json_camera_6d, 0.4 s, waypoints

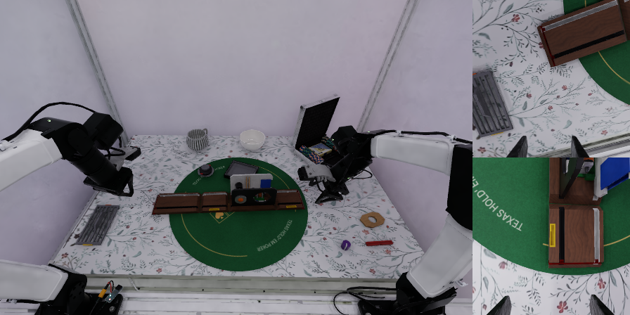R 258 113 721, -46 63 63, -6 -73 68, 66. L -314 96 624, 10 58 81, 96 17 -24, 36. Camera 655, 0 -76 -65
{"right": {"position": [0.258, 0.113, 0.721], "rotation": [-0.887, -0.270, -0.374, -0.063, -0.732, 0.678], "gripper": 0.066}, "left": {"position": [-0.314, 0.096, 0.624], "rotation": [0.273, -0.798, 0.538, 0.957, 0.166, -0.239], "gripper": 0.036}}

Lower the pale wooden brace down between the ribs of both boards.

{"right": {"position": [0.391, 0.159, 0.722], "rotation": [-0.966, 0.219, -0.137, -0.253, -0.705, 0.662], "gripper": 0.065}, "left": {"position": [-0.314, 0.096, 0.625], "rotation": [0.272, -0.797, 0.539, 0.957, 0.166, -0.238], "gripper": 0.036}}
